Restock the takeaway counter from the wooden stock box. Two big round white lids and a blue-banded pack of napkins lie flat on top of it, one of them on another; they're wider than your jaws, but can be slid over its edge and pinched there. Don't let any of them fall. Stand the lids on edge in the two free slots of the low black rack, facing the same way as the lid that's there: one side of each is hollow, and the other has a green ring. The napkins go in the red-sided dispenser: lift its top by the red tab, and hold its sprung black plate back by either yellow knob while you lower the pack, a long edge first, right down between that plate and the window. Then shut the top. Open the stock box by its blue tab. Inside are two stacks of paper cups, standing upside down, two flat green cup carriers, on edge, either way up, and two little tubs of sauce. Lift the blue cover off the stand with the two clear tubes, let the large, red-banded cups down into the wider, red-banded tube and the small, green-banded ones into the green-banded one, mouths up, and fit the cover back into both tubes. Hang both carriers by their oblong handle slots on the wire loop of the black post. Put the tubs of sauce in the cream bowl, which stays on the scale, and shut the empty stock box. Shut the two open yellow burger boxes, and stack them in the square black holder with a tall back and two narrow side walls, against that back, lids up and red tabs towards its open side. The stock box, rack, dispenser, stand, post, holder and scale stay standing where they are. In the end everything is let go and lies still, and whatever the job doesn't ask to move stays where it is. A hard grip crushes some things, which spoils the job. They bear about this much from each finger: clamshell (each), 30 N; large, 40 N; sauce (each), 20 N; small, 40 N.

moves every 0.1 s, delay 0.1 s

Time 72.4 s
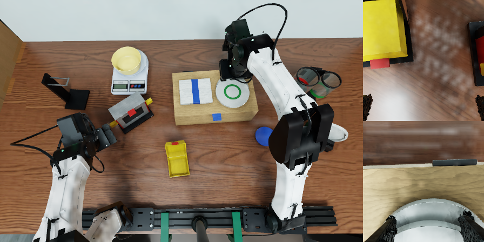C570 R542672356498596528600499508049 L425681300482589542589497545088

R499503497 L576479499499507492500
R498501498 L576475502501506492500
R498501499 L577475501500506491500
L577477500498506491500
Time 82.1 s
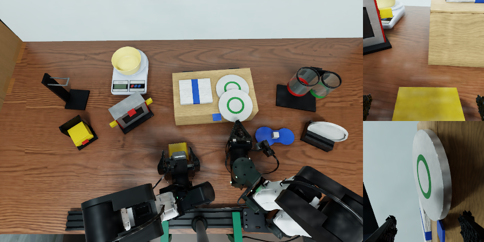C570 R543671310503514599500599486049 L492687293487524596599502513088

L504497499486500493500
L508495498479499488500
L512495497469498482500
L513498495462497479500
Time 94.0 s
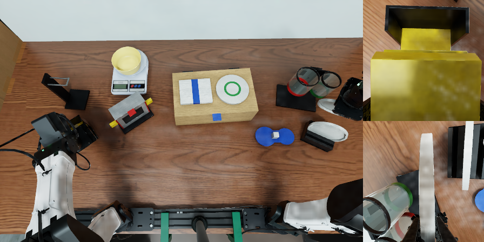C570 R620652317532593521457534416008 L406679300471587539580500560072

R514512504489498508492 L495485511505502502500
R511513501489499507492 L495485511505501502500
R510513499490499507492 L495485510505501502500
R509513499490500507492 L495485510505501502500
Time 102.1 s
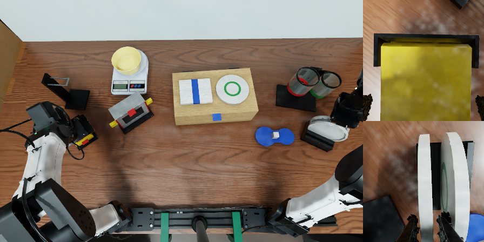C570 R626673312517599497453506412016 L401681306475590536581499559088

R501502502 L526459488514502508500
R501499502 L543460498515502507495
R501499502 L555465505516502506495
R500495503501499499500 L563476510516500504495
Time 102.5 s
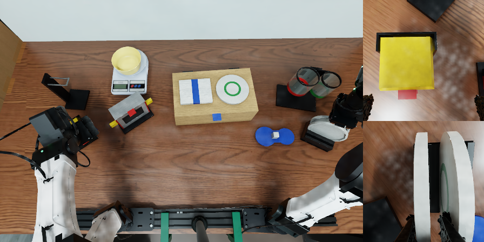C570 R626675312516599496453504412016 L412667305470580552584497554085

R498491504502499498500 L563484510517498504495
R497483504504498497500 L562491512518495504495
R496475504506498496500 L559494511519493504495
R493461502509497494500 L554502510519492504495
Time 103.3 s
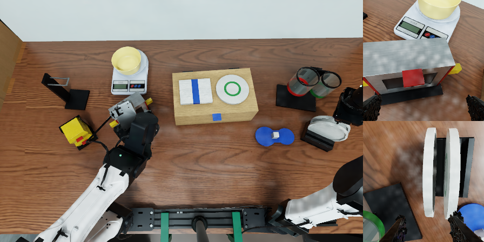C570 R623663313521598506459515410041 L459665316473555579590487541071

R444453534503458492500 L495503497505492503495
R438462540502452492500 L493500496503494502495
R436470541501449491500 L495500497502497502495
R436483540499447491500 L497500497502498501495
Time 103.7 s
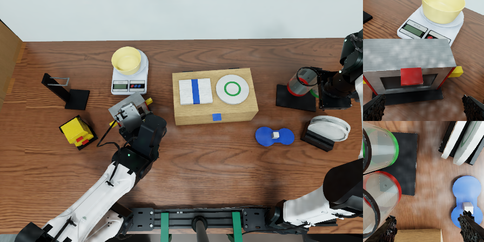C570 R603652324521596517501517402049 L459666317467552579588487545063

R435493541498446491500 L498501497501498501495
R435501541496446491500 L498500497501499501495
R433502543498445491500 L499500498501499501495
R432504544499445492500 L499500499501500500495
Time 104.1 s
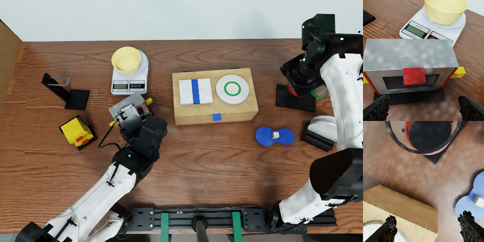C570 R582651337516596525554512416049 L458667316465551579588487546056

R431506543499445493500
R432513542499446493500
R433518540498446494500
R438527535498450494500
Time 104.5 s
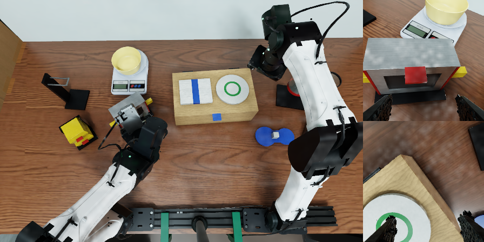C570 R562656352508595529590506456049 L458667316465550579588487547053

R443534530498454495500
R457533521498465497500
R468527516499475499500
R482518510499485500500
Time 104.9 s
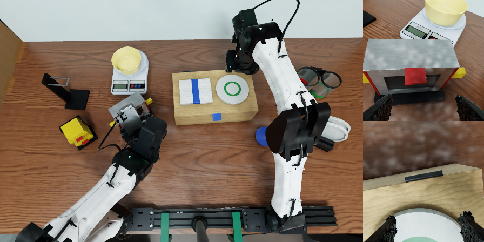C570 R547669361501597525600500496049 L458666316465550579588487547053

R490511509500491501500
R492506507500495502500
R492504506500496502500
R492502504500497502500
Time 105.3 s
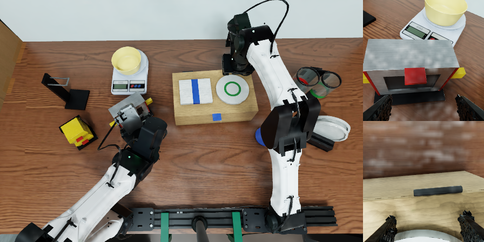C570 R545675363501597523600498504049 L458666316465550580588487546053

R492502501500497502500
R493502500
R493502499
R493502499
R492502499
R494502499
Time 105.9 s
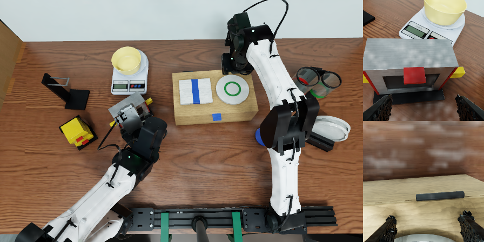C570 R545675364500597524600499505049 L458666316466550580588486546053

R496502500
R498502500
R498502500
R499501500
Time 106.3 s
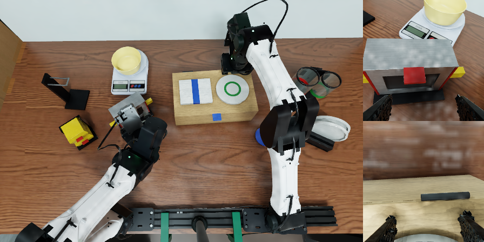C570 R544675364498597524600500506049 L458666316466550580588487546053

R499501500
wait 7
R497501497 L497503502498498501500
R496501493498500499500 L494505505497497502500
R497502486497499499500 L490512510495494503500
R497502480495499499500 L486517515492492504500
R498502473493499498500 L487514518493492504500
R498502468492499498500 L489510519495492503500
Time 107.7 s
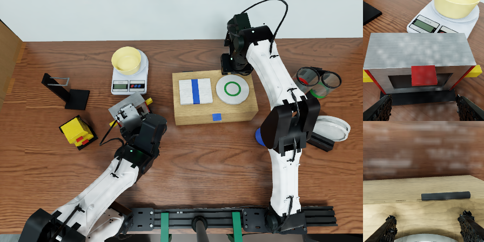C570 R544675363498597524600500506049 L455672318460554574586493551053

R499502466492499498500 L491508516496493502500
R501502465491499498500 L491506515496494502500
R502502465491499498500 L493503512498495501500
R503502465491499498500 L495501509499496501500
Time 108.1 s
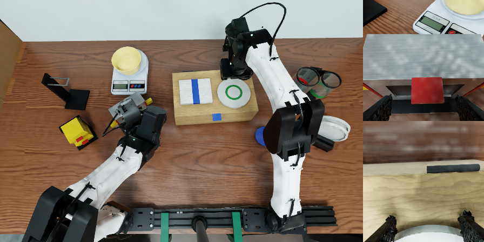C570 R543675357499598520600500508049 L452675321455557569583498555053

R503502465491499498500 L497500506500497501500
R503502467492499498500 L498498506
R503502469492499498500 L498497506
R503502471493499498500 L498497506
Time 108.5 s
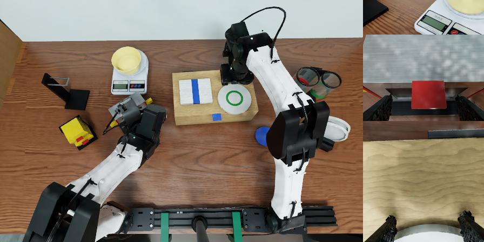C570 R543675351500599516600499508049 L452676322454558568583499556053

R503502474493499498500 L498497506500497500495
R503502476494499498500 L498498504500497500495
R505501480495500498500 L498499502500498500495
R506500483496501499500 L498500500500499500495
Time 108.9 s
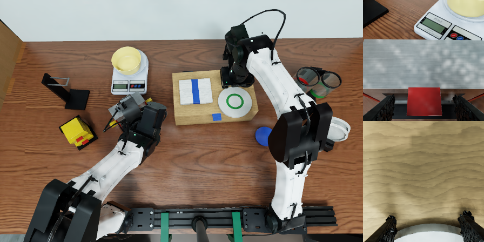C570 R543675348500599514600499509049 L452675323453557567582499557048

R506495488499502500500 L499500500500499501495
R505490492503503501500 L500500500500500501495
R504479492508503502500 L500500500500500500495
R503468491513503502500 L500500500500500500495
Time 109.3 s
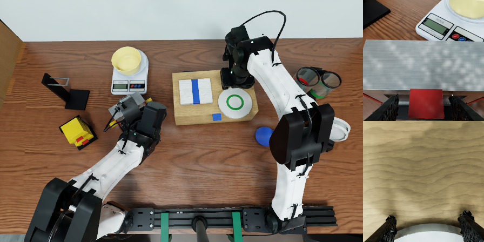C570 R543675347499599516600499509049 L451676323452557567581500558041

R503451485521501500500 L501500500500500500495
R504435482528499497500 L501500500500500500495
R505426473530492486500 L501500500500500500495
R509428468530486475500 L501500500500501500495
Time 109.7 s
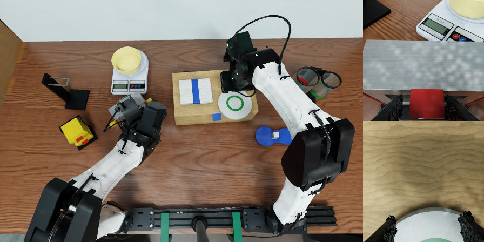C570 R541667344498594534599498512049 L451676323452557567581500558034

R512450463528481464500 L501500500500501500495
R516468462527480457500 L501500500500501500495
R520485460526480452500 L500497500499501499495
R522491460526480450500 L500495500498500498495
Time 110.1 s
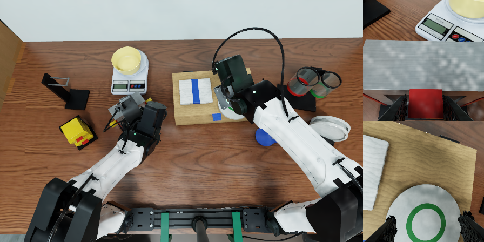C570 R537655334510578562588465530049 L451675323453557567581499558027

R524495461525482451500 L498489501494500496495
R525497463524484452500 L498483502492500493495
R525500466520488456500 L496475507488500489495
R524505468517490459500 L493469510485500486509
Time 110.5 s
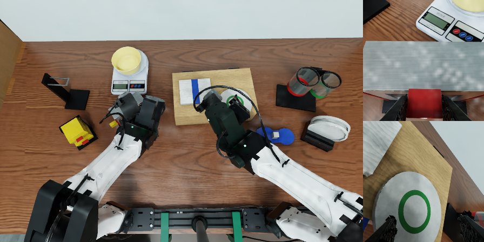C570 R537658323517549585557424533049 L452674323456567560581501558026

R522508473514492464500 L489465517484500484500
R520511475511494467500 L484466522483499483500
R518516479508496472500 L482476525481499482500
R515523482506497475500 L481484526480500482500
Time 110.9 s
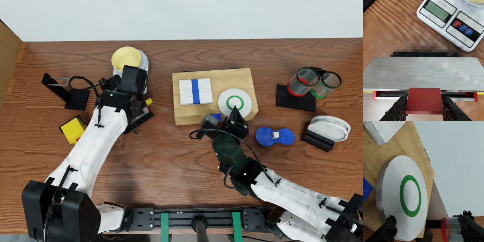C570 R538662316515526595528407521049 L449664327469586540581501558026

R514529484504498477500 L480491528483501484500
R513528485502498479500 L478494531487501487500
R513521487501499483500 L480500527491501491500
R512514490501500487500 L484503522494502493500
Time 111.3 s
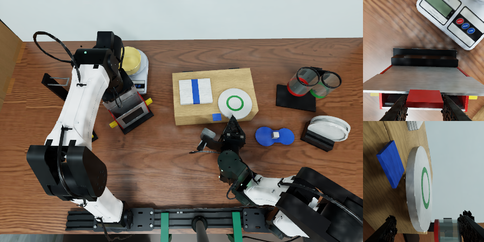C570 R539671312513517598510402515049 L443661335485597519580501560026

R511505493501502492500 L489503515497502496500
R510501495500503495500 L491503511499501497500
R509496496501503498500 L494501507
R509495496501503500500 L495501506
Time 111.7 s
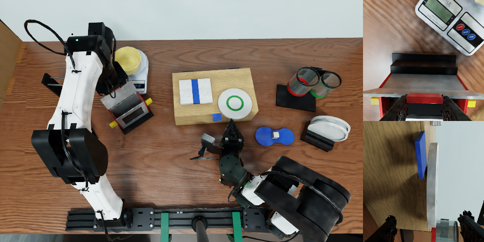C570 R539674311512516598500401516049 L440662339490598514580500559026

R509495496501503500500 L495501506
R509495497501503501500 L495501505
R508494498502503501500 L495501505
R505494499502502502500 L495501505
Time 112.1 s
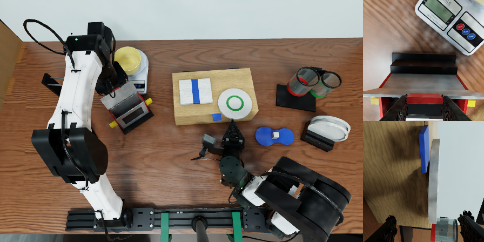C570 R540674310513516598499401516049 L440662339490599514580500559026

R504495499 L496501505
R502495500 L496501504
R501497500 L497501504
L497501503
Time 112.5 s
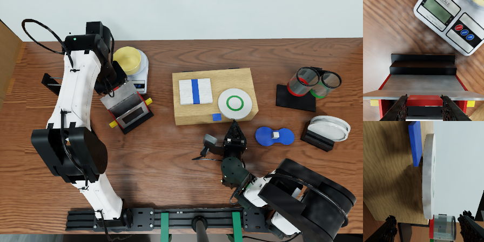C570 R541673310514515598500401515049 L440661340491599514581499559026

L498501502
L498501501
L498501501
L499501501
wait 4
R502500505 L499501500500500501521
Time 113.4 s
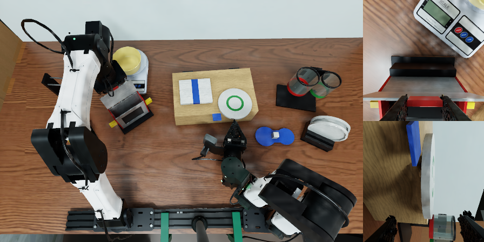C570 R541673310514515598501401515049 L439661340491598515581499559026

R503500508500501500500 L499501500500500501521
R503501515 L503502493497501499511
R501501521 L509499492497502498500
R498501525 L510498493498502497500
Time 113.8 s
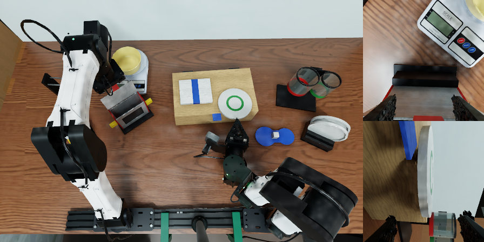C570 R544673312517514597502401514049 L436662342488598517580500560046

R494501525499497498500 L508498496499502498500
R493500522499496498500 L507497497
R493500521499496498500 L506497497
R494499516499496497500 L507492498502501498500
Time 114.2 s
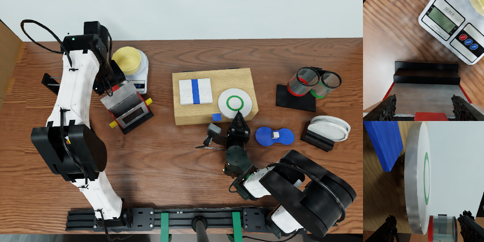C570 R545672318518514597504401513049 L437662341489598515580500560046

R493497512498496497500 L508487498504502499500
R493498508498497497500 L507480498506502500500
R493494508 L505475496507501500500
R494491508 L503474495507501500500
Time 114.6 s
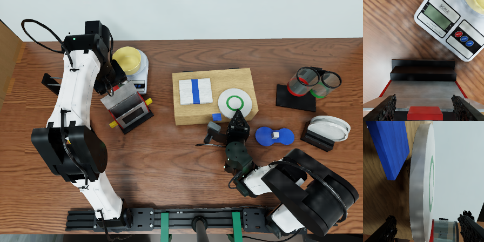C570 R545673320517516597501401516049 L438661341490598517581498559046

R494493507 L502477495506500500500
R495493507 L503482495505500500500
R495493507 L502486496503500500500
R496494505 L503486496503500500500
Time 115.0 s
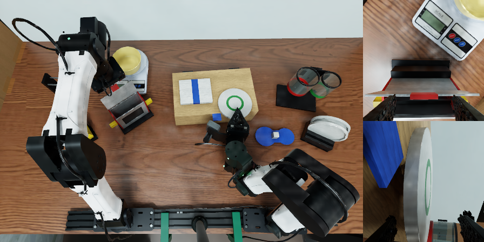C570 R544672320517515597501401515049 L439656341490597521581495558046

R497497503 L502485496504500500500
L503482498505500500500
L502481497505500500500
L502483497505500500500
